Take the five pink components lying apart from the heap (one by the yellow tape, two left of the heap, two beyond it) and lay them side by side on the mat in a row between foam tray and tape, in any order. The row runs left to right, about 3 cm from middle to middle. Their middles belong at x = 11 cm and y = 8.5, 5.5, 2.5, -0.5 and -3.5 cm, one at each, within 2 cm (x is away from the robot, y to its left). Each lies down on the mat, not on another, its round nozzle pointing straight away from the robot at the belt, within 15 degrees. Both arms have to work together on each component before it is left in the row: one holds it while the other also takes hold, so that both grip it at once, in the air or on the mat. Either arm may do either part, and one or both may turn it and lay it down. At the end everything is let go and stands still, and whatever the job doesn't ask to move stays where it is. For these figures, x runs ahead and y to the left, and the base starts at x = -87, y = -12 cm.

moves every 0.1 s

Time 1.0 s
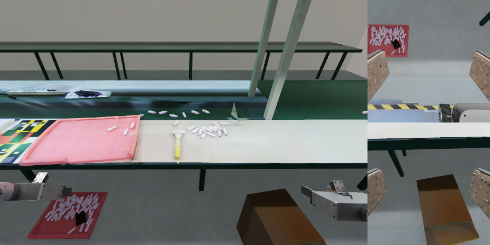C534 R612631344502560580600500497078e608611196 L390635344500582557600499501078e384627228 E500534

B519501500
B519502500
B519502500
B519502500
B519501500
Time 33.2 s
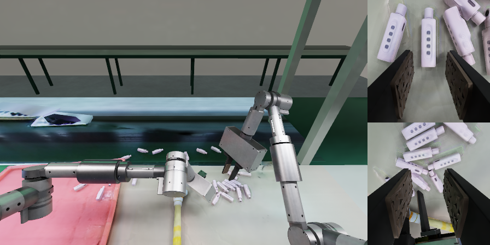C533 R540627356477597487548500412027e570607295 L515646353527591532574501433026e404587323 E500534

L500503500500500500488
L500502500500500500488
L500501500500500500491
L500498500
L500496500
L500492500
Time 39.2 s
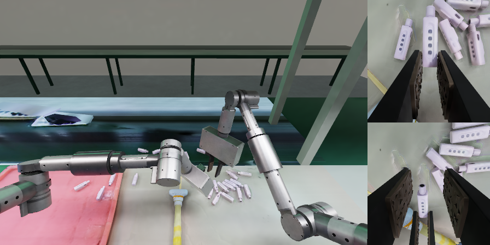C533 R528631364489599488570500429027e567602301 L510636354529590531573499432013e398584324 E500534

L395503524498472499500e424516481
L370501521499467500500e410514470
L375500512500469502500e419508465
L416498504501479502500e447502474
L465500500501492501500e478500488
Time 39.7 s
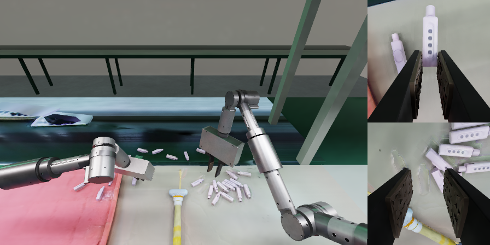C533 R528631364489599488571500429027e567602301 L456636362510591541597501475013e363589312 E500534

L493501500
hold
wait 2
R494504502500505500500e497500498
R481513506500514500500e490499494
R473518508500520500500e485498492
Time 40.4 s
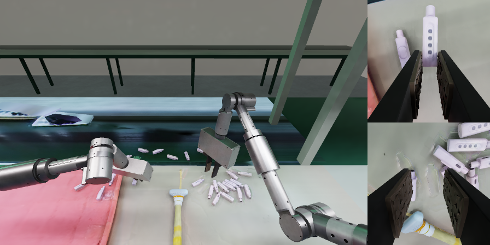C533 R524635365488599490559499419027e566601300 L456636362510591541597501475013e362589312 E500534

R478514505500516500500e487499493
R489506501500506501500e494500496
R497502500
hold
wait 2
R499504500 L500504500500493500500
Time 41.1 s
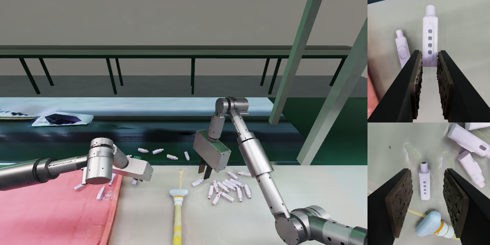C533 R519637366487599491551499414027e562601298 L456636362510590542597500477013e363589311 E500534

R499507501500499500500 L499508500500485500500
R499509501 L499509500500484500500
R499509501500499499500 L500509500500485500500
R499509501 L500510500500492500500
R499509501e507503501 L501509499
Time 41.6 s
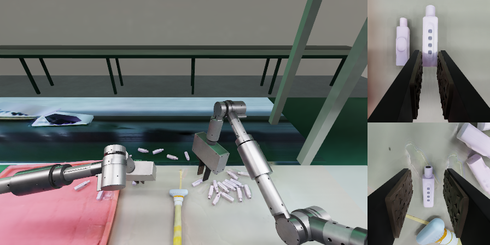C533 R518642367487599491552499415027e563601298 L456641362500590543600500499013e369593311 E500534

R499511501e508504501 L500510500
R500512500 L500512500
R501507500 L500508500
R500505500 L500505499
R500505500 L500505500
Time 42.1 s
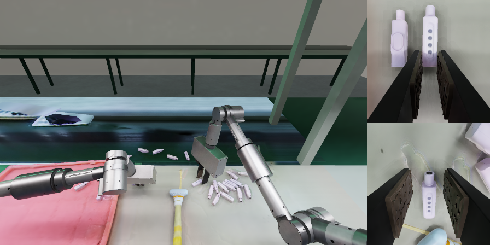C533 R518646367487599491552499415027e564603298 L455645362500590543600500498013e369594310 E500534

R500504499500500500490 L500504500
R500503500500500500490 L500503500
R500501500500500500489 L500501500500499500508
R500500500500500500491 L500500500500499500508
R500498500e505501503 L500498500
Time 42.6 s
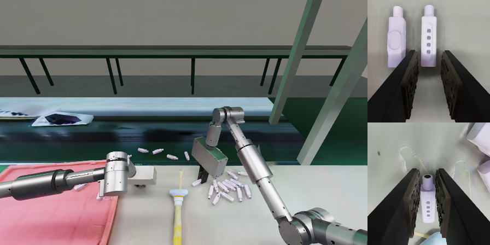C533 R518647367487599491552499415013e565603297 L456646362500590543600500499021e369595310 E500534

R500497500e506500504 L500497500
R500492500 L500492500
R500488500 L500488500
R500487500500493500500 L500486500
R500486500500486500500 L500486500
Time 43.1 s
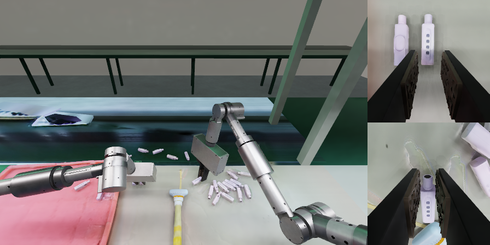C533 R518642367488599490558499419013e566602300 L456641362501590543600500499021e369594311 E500534

R500486501500484500500 L500487500500500500509
R500486500500484500500 L500487500500500500509
R501492500500491500500 L500492501
R500498501 L501498501
L500500500
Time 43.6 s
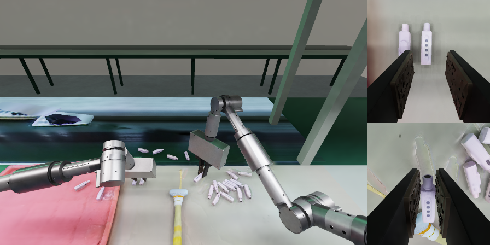C533 R518638367489599488572499430013e566599304 L456637362501590543600499499029e371592313 E500534

hold
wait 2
L514499500500506500500e505495506
L548497498499520499500e517482522
L582494494499535499500e531466537
L596490489500541500500e541453543
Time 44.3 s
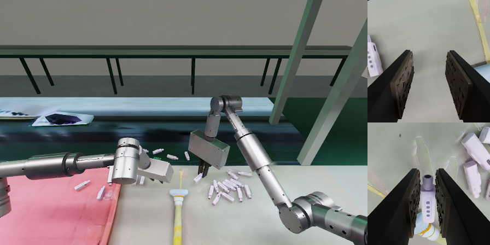C533 R518638367489599488572499430013e567599304 L479636360515591538593500463029e378583322 E500534

L591486487501539500500e544447540
L573485489502533500500e538450530
L543488494502520499500e524467517
L517493499501507500500e510486506
L503498500
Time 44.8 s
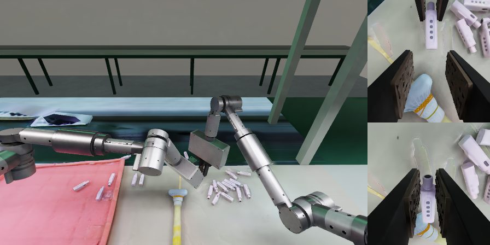C533 R518638367489599488572499430013e566599304 L506631356530590530570500429029e392565334 E500534

hold
hold
hold
L505507502e505502500
L514518507500498500500e514504499
L515520507e516504499
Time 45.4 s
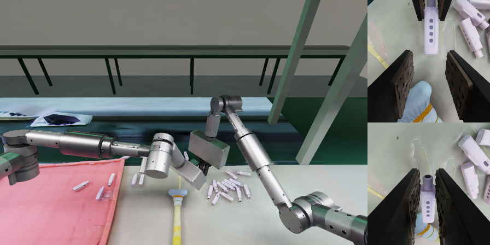C533 R518638367489599488572499430013e566599304 L508637357528591530571501430029e395566333 E500534

L507510503e507502500
L502501500
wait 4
L500500501e500500500
L501500503e500500500
L502500504e501500500
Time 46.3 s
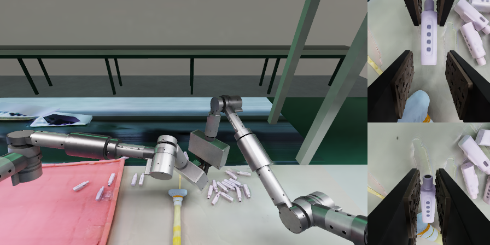C533 R518638367489599488572499430013e566599304 L510638359528591531572501430029e397567333 E500534

L501500502e500500500
hold
hold
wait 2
L500500500500500500481
L500500500500500500481
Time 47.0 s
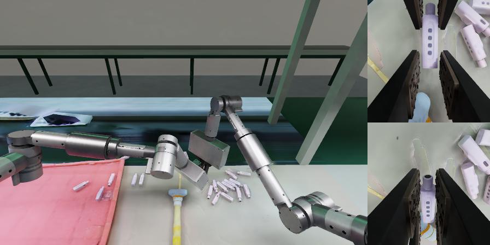C533 R518638367489599488572499430013e566599304 L510638359528591531572501430016e398567333 E500534

L500499501500500500493
hold
hold
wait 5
R501500500500500500514
R501499500500500500514
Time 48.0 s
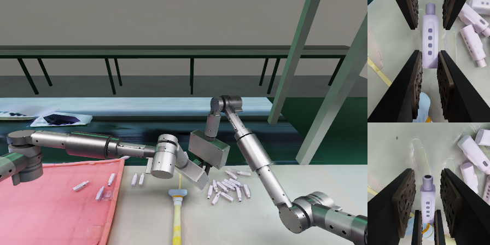C533 R518638367489599488572499430024e567599304 L510638359528591531572501430013e398567333 E500534

R502494502500500500505
R504490504
R505488505
R505488506
R505489505
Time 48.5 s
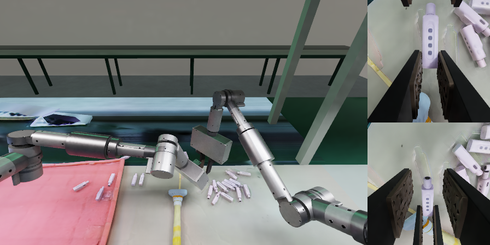C533 R520633369490599488572499430027e567597306 L510638359528591531572501430013e398567333 E500534

R505488505
R503493503
R501498501
hold
hold
L490500501500497500500e492502499
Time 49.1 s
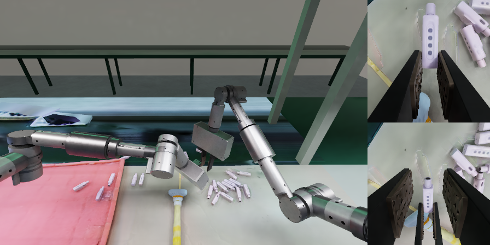C533 R521630370490599488572499430027e568595308 L510638359529591531572501430013e395567333 E500534

L463502505499488500500e473506496
L433504509499479500500e452510491
L413504508499474500500e439510485
L410502505500473501500e438508480
L419499502501476501500e447505480
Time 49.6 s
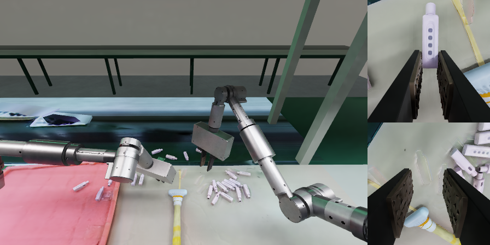C533 R521630370490599488572499430027e567595308 L474638362515591539594500465013e373571328 E500534

L449499499501485500500e466502486
L479500499501494500500e486500494
L495501500
hold
hold
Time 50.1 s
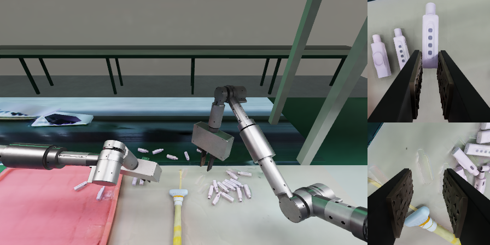C533 R521630370490599488572499430027e568595308 L463638362510590541597501475013e365571324 E500534

hold
Re501501500
R501500501501496500500e503500501
R503501502502490500500e505500503
R505501504502486500500e507499504
R506500505502483500500e509498506
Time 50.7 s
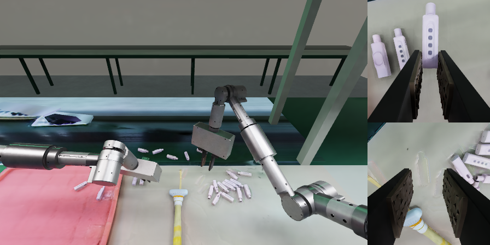C533 R523631371491599489583501444027e570595309 L463638362510590541597501475013e365571324 E500534

R508500505503481500500e512498508
R510502505503478499500e514499508
R512503506502475499500e515497509
R514503506502474499500e516496510
R515504506501474499500e517497509
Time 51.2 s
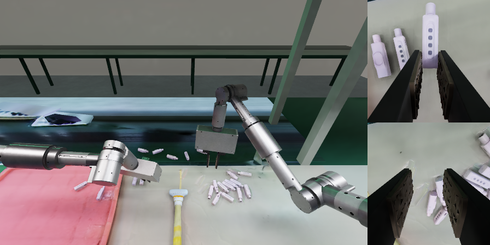C533 R529632373497599490599502487027e578594314 L463638362510590541597501475013e365571324 E500534

R517505506501473498500e518496510
R518505505500473498500e518496509
R518505505499473498500e518495509
R519506505499475498500e518495508
R519506504498477499500e517496507
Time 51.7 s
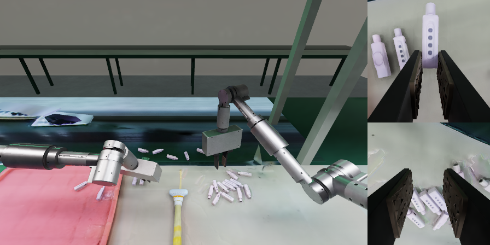C533 R538635376505599489593499538027e587592318 L463638362510590541597501475013e365571324 E500534

R518505503498479499500e516496506
R517505503498481499500e514496505
R515505503498484499500e512496505
R513504502498488499500e510496504
R509502501499491499500e507497503
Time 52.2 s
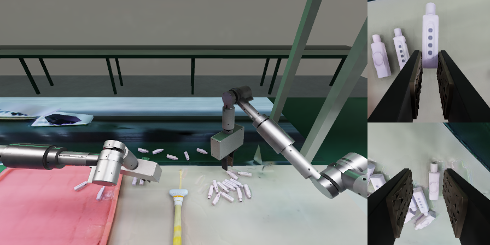C533 R546637377510599487577500564027e594590321 L463638362510590541597501475013e365571324 E500534

R506501501499495499500e504498502
R502501501e501499501
hold
hold
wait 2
R501505500500501500500 L500505500500493500500
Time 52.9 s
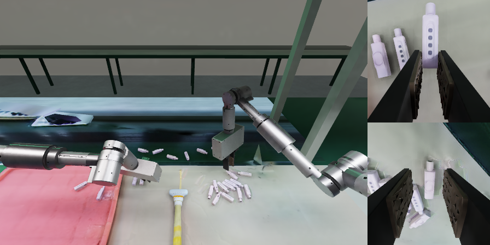C533 R547638377511599487575500567027e594590321 L463638362510590541597501475013e365571324 E500534

R501511501500503500500 L500510500500486500500
R501514501 L501511500500485500500
R501514500 L501511500499485500500
R501513500 L501512499499492501500
R501512500 L501511499
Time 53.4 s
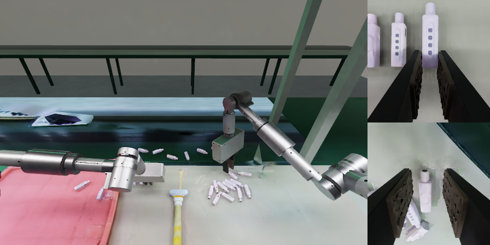C533 R548644379511599487576500565027e595591320 L464644363500591542600500499013e373576325 E500534

R500507500e495507494 L500506499
R500505500e494506494 L500504500
R500506499 L500506500
R500504500500500500491 L500504500
R500503500500500500491 L500503500
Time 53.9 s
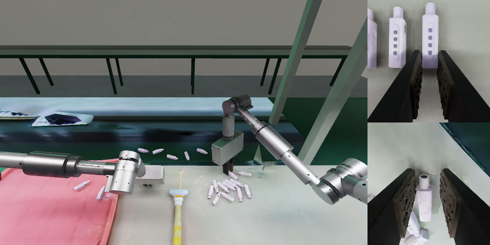C533 R548647379511599487576500565020e593593318 L463646363500591542600501499013e373577324 E500534

R500501500500500500489 L500501500500500500508
R500501500500500500491 L500500500500500500508
R501499500 L500499500
R500496500e495503497 L499497500
R500492500e494501498 L500492500
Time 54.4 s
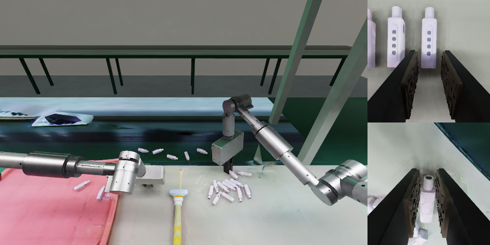C533 R548646379511599488576500565013e592593318 L464646362500591542600501499021e373577324 E500534

R500488500 L500488500
R500486500500508500500 L500486500
R500487500500516500500 L500486500
R500487500500518500500 L500486501500500500509
R500486500500518500500 L500486501500500500509
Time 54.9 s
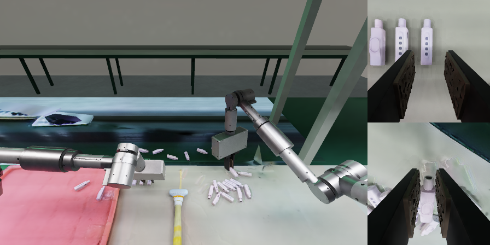C533 R548640378508599485589500546013e591592318 L464639362501591542600500499028e373575326 E500534

R499492500500510500500 L500492500
hold
hold
hold
R497500499500502500500e498502498
R488500495501506500500e491504496
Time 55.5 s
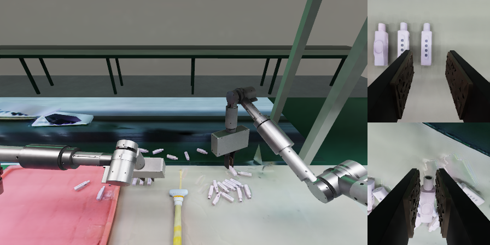C533 R547638378507599485592499538013e589592318 L464637362501591542600500499030e373574326 E500534

R476500490501510501500e483506492
R466500486501514501500e475507489
R460499482501518500500e470507486
R457499479501520500500e467507483
R456498477500521501500e466507481
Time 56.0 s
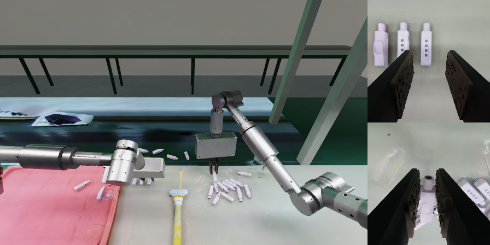C533 R527638370502599486600499506013e575596311 L464637362501591542600500499030e373574326 E500534

R458498475499521501500e467506479
R464499476499520500500e471505480
R470498478499517500500e475503482
R477498483499512500500e481502485
R486500489499507500500e489501491
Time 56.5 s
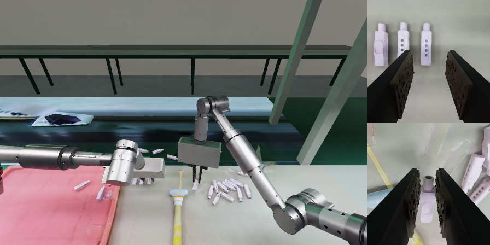C533 R511637359497599485597499475013e562597303 L464637362501591542600500499030e373574326 E500534

R495501496e496501497
hold
hold
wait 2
L529496491500505499500e520498507
L590486467500518498500e567489521
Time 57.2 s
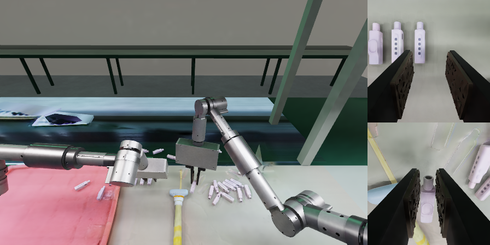C533 R510637358497599484597499475013e560597302 L473636359503591542600500493030e379573328 E500534

L626478443500527499500e600478523
L599481447501522501500e585478513
L544489474502510501500e540488504
L508497494
hold
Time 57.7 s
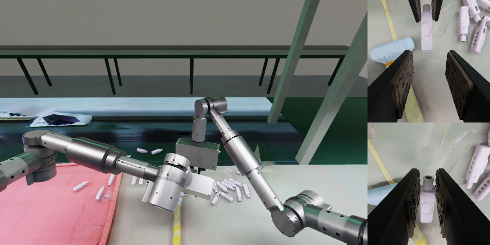C533 R510637358497599484597499475013e560597302 L505630342513590541595500468030e407567333 E500534

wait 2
L502507504e499503499
L504519511499498499500e500507497
L503521512e501507497
L501511506e501503499
L500503501
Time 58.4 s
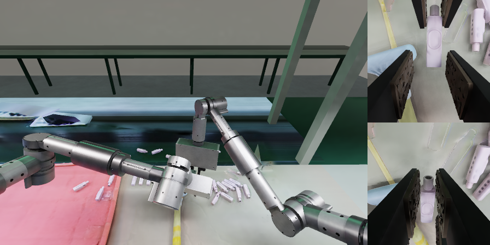C533 R510637358497599484597499474013e560597302 L505636347512591541596500471030e407568332 E500534

hold
hold
hold
L500499500500500500480
L500499500501500500480
L500500500501500501494
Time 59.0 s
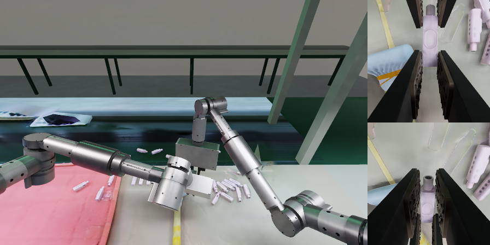C533 R510637358496599484597499474013e560597302 L506636346513590541595500470013e407568332 E500534

hold
hold
hold
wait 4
R500499500500500500514
R500499500500500500514
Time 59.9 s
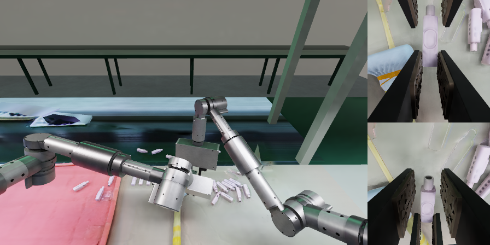C533 R510637358496599484597499474025e560597302 L506637346513590541595500470013e407569332 E500534

R501494503500500500505
R502489506
R502488507
R502488507
R502488506
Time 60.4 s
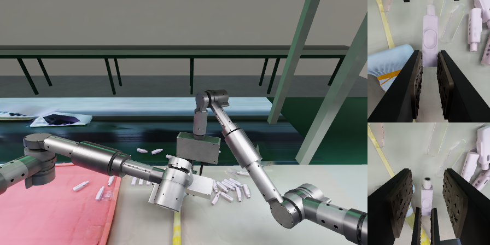C533 R511631361497599485597499474027e560594305 L506637346513590541595500470013e407569332 E500534

R502488506
R501494504
hold
hold
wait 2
L480499512499495499500e482505499
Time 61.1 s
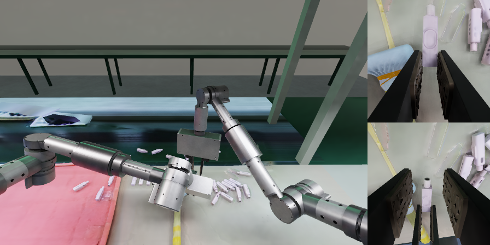C533 R511629362497599485597499474027e560593307 L505636347513590541596500471013e405569332 E500534

L434499535499483499500e446514495
L395501549500474500500e420518487
L408503536500479501500e433513485
L456503514500490501500e469505492
L491502502
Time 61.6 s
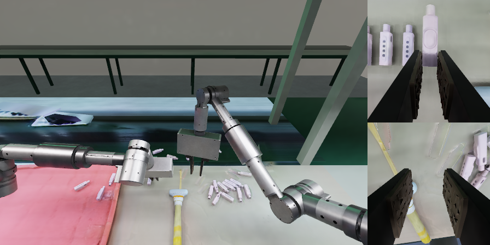C533 R511629362497599485597499474027e560593307 L470636362499590543600501500013e381574328 E500534

hold
hold
hold
R501499501500499501500e501500500
R503499504501496501500e505501503
R506498508503492501500e509500506
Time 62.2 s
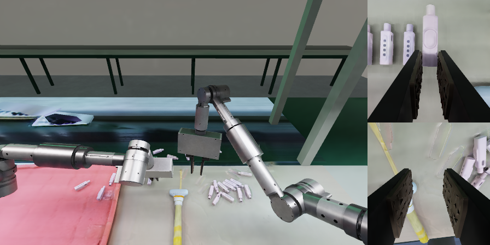C533 R512629363496599485598501478027e562593308 L471637362499590543600501500013e381574328 E500534

R509497511504487501500e513500508
R513497514505484501500e517500510
R516497516505481501500e521500512
R519497517505478501500e526499514
R521498516506476500500e528499514
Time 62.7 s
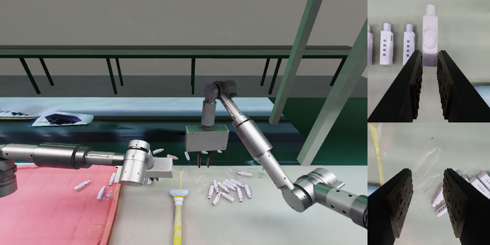C533 R520627371498600493599503515027e572592314 L471637362499590543600501500013e381574328 E500534

R524499515505474499500e530498513
R526501514504472498500e532497513
R528503513503472497500e534496513
R530505510502472496500e536495511
R533507508501471496500e537495510
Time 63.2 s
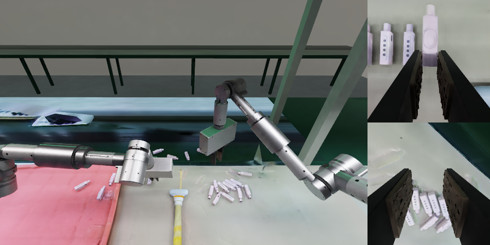C533 R534629377504600500576497564027e590590320 L471637362499590543600501500013e381574328 E500534

R533509505499472496500e536494508
R534509503498474495500e535493507
R532510500497476496500e533493505
R531510499497478496500e531494503
R529510498496481496500e527494502
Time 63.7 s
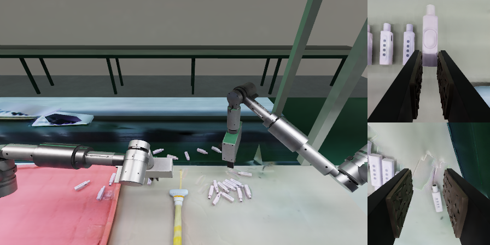C533 R549634377512599499541496591027e606587323 L471637362499590543600501500013e381574328 E500534

R525509497496484497500e523494501
R521507497497487498500e520495500
R516505497497491499500e514496500
R509503498498495499500e508498500
R503500499e503499500
